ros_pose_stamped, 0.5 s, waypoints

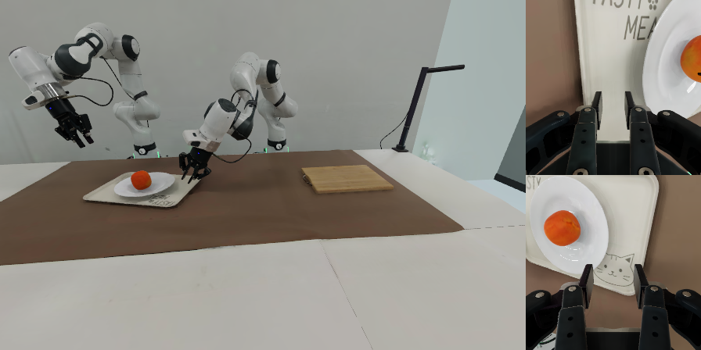R 533 -415 199, 8 40 -91, -15 -90 -41, 41. L 592 -43 56, -15 -53 -84, -23 -81 55, 26. Camera 1493 172 453, -91 9 -40, 10 99 -1
right_pose: {position: {x: 0.5326, y: -0.4150, z: 0.1994}, orientation: {x: -0.974, y: 0.084, z: -0.025, w: 0.207}}
right_gripper: {position: 0.0405}
left_pose: {position: {x: 0.5924, y: -0.0430, z: 0.0564}, orientation: {x: 0.949, y: -0.132, z: -0.038, w: 0.282}}
left_gripper: {position: 0.0258}

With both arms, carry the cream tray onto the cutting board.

right_pose: {position: {x: 0.5358, y: -0.4168, z: 0.1096}, orientation: {x: -0.950, y: 0.119, z: -0.038, w: 0.285}}
right_gripper: {position: 0.0268}
left_pose: {position: {x: 0.5830, y: -0.0212, z: 0.0416}, orientation: {x: 0.967, y: -0.126, z: -0.035, w: 0.220}}
left_gripper: {position: 0.0261}
